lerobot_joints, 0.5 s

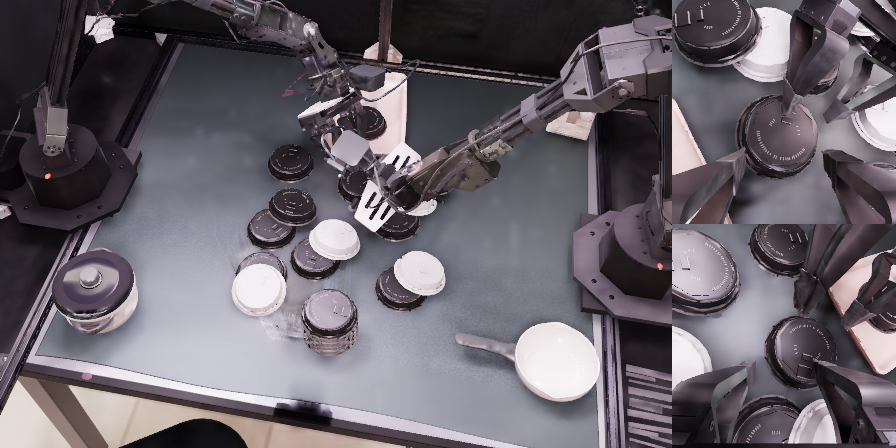R joints 6 19 31 -71 32 82, 69 -23 23, 45 47 -76, 88 -36 30, 53. L joints 32 26 12 -49 52 75, 123 9 48, -47 -45 -76, -88 36 32, 54. Camera -718 -121 982, 59 11 -80, 18 -98 0
{"right_j1.pos": 5.6, "right_j2.pos": 19.2, "right_j3.pos": 30.6, "right_j4.pos": -70.8, "right_j5.pos": 31.8, "right_j6.pos": 82.2, "right_grip.pos": 99, "left_j1.pos": 31.7, "left_j2.pos": 26.0, "left_j3.pos": 11.6, "left_j4.pos": -49.1, "left_j5.pos": 51.8, "left_j6.pos": 75.0, "left_grip.pos": 100}

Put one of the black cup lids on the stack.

{"right_j1.pos": 6.0, "right_j2.pos": 18.4, "right_j3.pos": 30.9, "right_j4.pos": -68.9, "right_j5.pos": 33.1, "right_j6.pos": 80.0, "right_grip.pos": 100, "left_j1.pos": 31.4, "left_j2.pos": 28.2, "left_j3.pos": 11.4, "left_j4.pos": -49.6, "left_j5.pos": 50.5, "left_j6.pos": 75.8, "left_grip.pos": 100}
